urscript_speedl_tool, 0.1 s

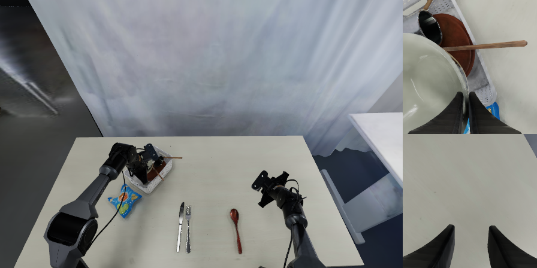R 303 780 400, 3 78 62, 61 -51 61, 30. L -224 774 460, 9 95 28, 51 20 -84, 3. Camera 955, 2 75 66, 100 -3 0

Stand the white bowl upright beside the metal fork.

speedl(in_tool([0.000, 0.000, 0.000, 0.00, 0.00, 0.00]), a=5) # right
rq_move(178) # right
speedl(in_tool([0.000, -0.001, -0.004, 0.00, 0.00, 0.00]), a=5) # left
rq_move(255) # left
